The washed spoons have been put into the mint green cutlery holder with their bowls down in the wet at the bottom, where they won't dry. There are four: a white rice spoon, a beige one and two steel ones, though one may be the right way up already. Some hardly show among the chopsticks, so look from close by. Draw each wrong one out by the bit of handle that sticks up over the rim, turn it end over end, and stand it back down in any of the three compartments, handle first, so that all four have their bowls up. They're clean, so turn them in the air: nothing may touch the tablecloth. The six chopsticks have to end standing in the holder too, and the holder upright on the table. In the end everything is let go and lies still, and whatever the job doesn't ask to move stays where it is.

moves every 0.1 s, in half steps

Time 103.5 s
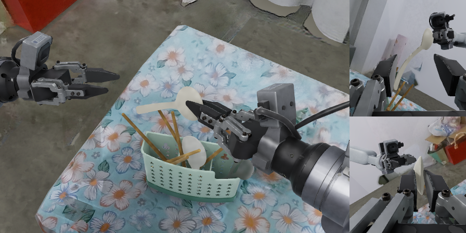C555 R504625342425521562564546562013e563589208 L474632360596482479474461412050e335597341

R469510519483490468490e505496539 L495498494519502521508
R472506522483490468490 L497500492519502521512
R472508519481490469490 L495498494520500520508
R470510520481492469490 L495498491520500520511
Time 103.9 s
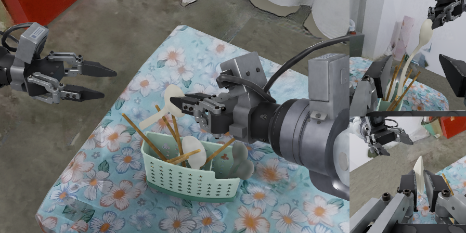C555 R499628346429547552570539560013e565585219 L473632360598501478479471407063e330590339

R472514519480492467490 L495500491520502520508
R471512518483490468490e504426578 L497498490519502518512
R475510517485492474490e500386576 L495498494516500518508
R490512510488494479490 L498496494511502511505
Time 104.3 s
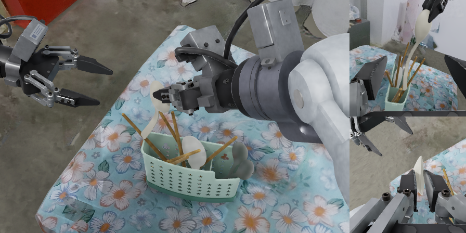C555 R493630349437566542573532560013e565572233 L473633359596517479482480404075e327586337

R496516508488496481490 L501494494509502508508e490500490
R495512509489498486490e485422547 L499500496510500510507e490500490
R492508509491496485490 L498498494509500508505
R496510508491496485490 L497500492506502508500
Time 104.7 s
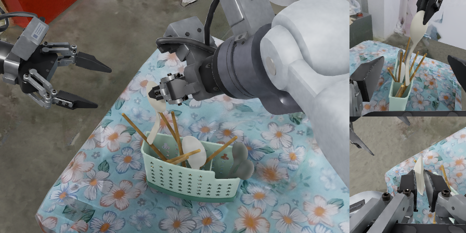C555 R491632351444575535575528560013e562559242 L472633358595525479483486403081e325585335

R494508505493498488490 L498498497506500508500
R498504504497500492490 L498500497513500513507
R500504500 L496500495519502518507
Re486458511 L498494494520502520512
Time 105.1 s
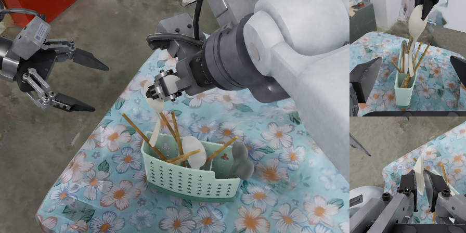C555 R490633352447578533576526560013e560553246 L472634358591537483484494402088e324583334

Re481448512 L497496492520500520508
R504500499 L498494491513502510506
L501494492
hold
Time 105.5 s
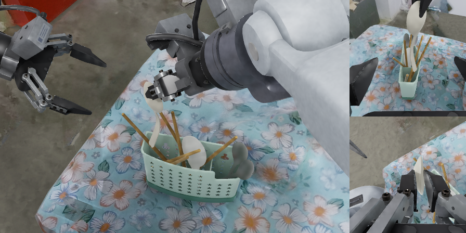C555 R490633352447579532576526560013e558548247 L472634357588544485484500401095e323582334

hold
hold
hold
hold
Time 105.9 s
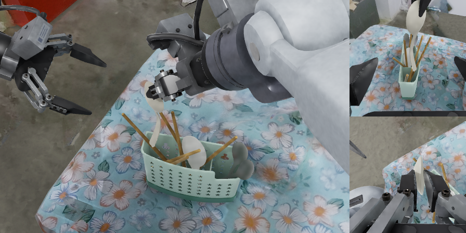C555 R490633352447579532576526560013e558547247 L472634357588545485484500401095e323582334

hold
hold
hold
R500522500
R500544500500500497490
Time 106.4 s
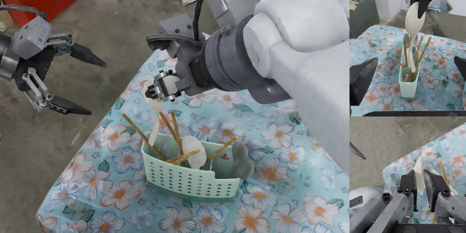C555 R490635352447578533576526560013e558547247 L472634357588544485483500401095e323582334

R502570499e493504523
R499576498e489504529
R503552498
R504552499
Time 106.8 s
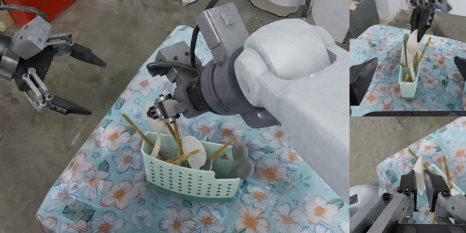C555 R490647352448579533576525560013e557549252 L472634357588545485483500401095e323582334

R504562505
R503568498e492514526
R503566500e491514527
R504560502
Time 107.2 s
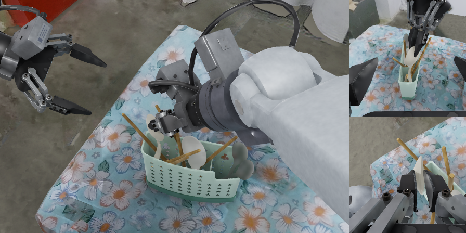C555 R490658353448579533576525560013e556553256 L472634357588544485483500401095e323582334

R504560499
R503542500
R501532502
R504530502
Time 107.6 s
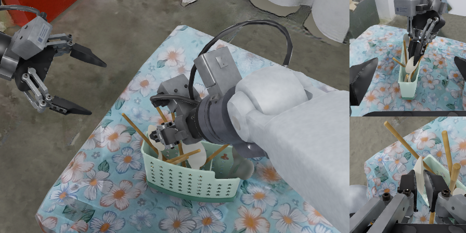C555 R490666353448579533576525560013e555557259 L472634357588544485483500401095e323582334

R503528500
R503524500
R501518502
R503518500
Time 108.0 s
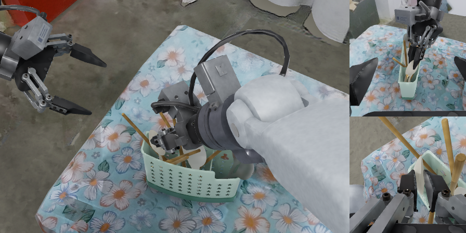C555 R490670353448579533576526560013e555559260 L472634357588544485483500401095e323582334

R503518500
R503520500
R502514499
R502508499
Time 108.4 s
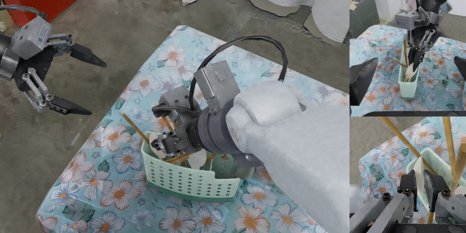C555 R490673353448579533576526560013e555561261 L472634357588544485483500401095e323582334

hold
hold
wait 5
R500500500500500500514
R500500500500500500510
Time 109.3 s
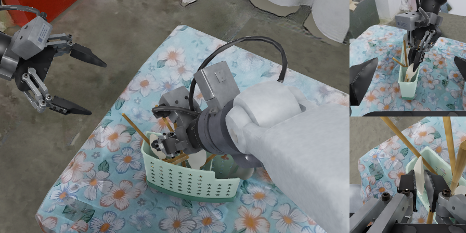C555 R490673353448579533576525560018e555561261 L472634357588544485483500401095e323582334

R500500500500500500508
hold
hold
hold
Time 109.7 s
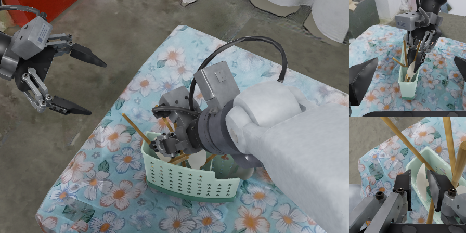C555 R490673353448579533576525560022e555561261 L472634357588544485483500401095e323582334

hold
R506488495
R513476490
R525450483
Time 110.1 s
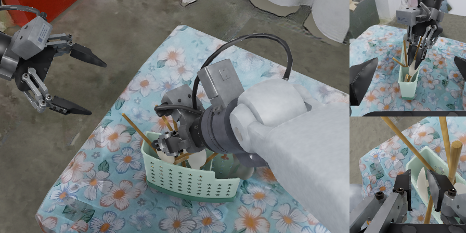C555 R492670352448579533576525560022e556558258 L472634357588544485483500401095e323582334

R532432476
R539416472
R542414470503500500500
R548418468512500499519
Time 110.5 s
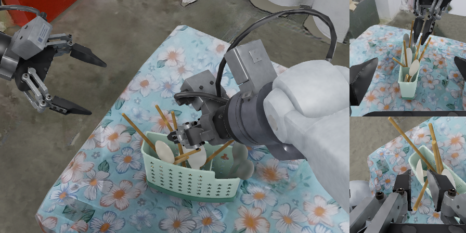C555 R501654347449579534576524560024e559550246 L472634357588544485483500401095e323582334

R553426467518502497519
R556434462523502497540
R556438462529502495530
R561444461532502496540
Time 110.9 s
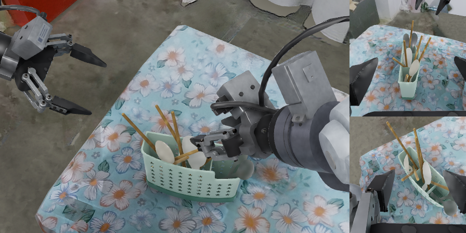C555 R513642340452573549578509562067e563549225 L472634357588544485483500401095e323582334

R558444460534500494533e508542367
R533466474519502498523e504534416
R504484492507502502510
R492494499
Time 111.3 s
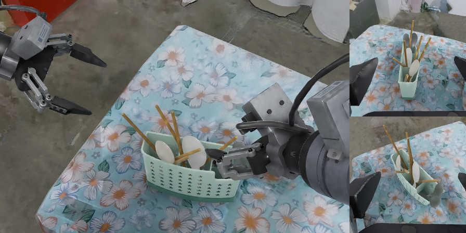C555 R519636336454567558578501562094e563553210 L472634357588544485483500401095e323582334

hold
hold
hold
hold
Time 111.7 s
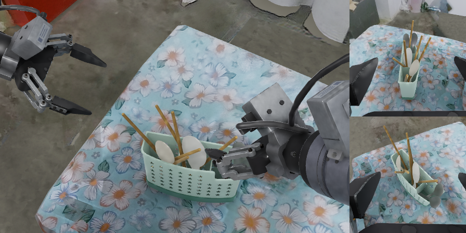C555 R519636336454567558578500562095e563553210 L472634357588544485483500401095e323582334

hold
hold
hold
hold
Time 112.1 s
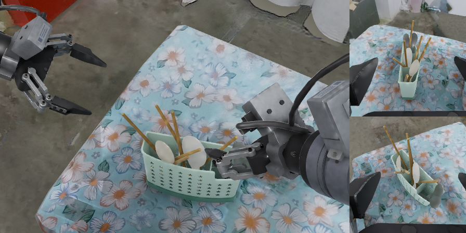C555 R519636336454567558578500562095e563553210 L472634357588544485483500401095e323582334

hold
hold
hold
hold
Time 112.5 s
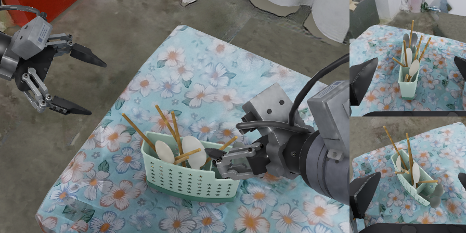C555 R519636336454567558578500562095e563553210 L472634357588544485483500401095e323582334

done
